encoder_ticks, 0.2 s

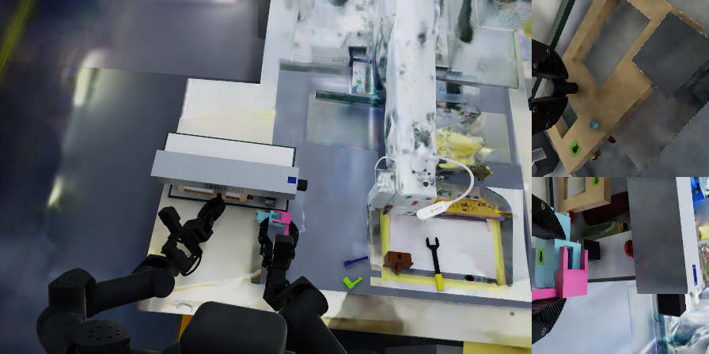R joints 6 -18 40 -110 -31 17 -47, 435 -61 123, 87 1 -49, -3 -100 -9, 64. L joints -31 44 -85 -86 98 -35 9, 499 139 72, 85 -35 -39, -3 -78 63, 20. Camera 62 -41 1441, 37 2 -93, 9 -100 1
2119,1845,2498,794,1694,2238,1516,64,1701,2548,1076,1064,3163,1652,2152,20

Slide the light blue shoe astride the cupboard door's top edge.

2067,1860,2511,802,1651,2257,1495,23,1702,2549,1076,1063,3163,1651,2151,0
